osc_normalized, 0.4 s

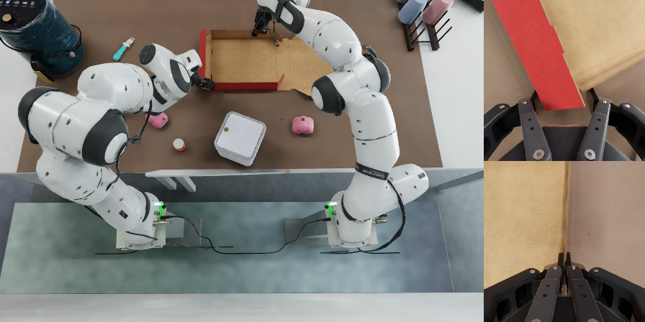R 716 -46 36, -7 37 -92, 100 5 -6, 4. L 471 154 30, 19 -41 -89, -39 -87 31, 63. Camera -156 16 1131, 27 0 -96, -1 -100 0

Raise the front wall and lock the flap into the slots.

[-0.001, -0.002, 0.000, 0.000, 0.000, 0.005, 1.00, 0.002, -0.055, 0.025, 0.097, -0.044, -0.059, -0.18]
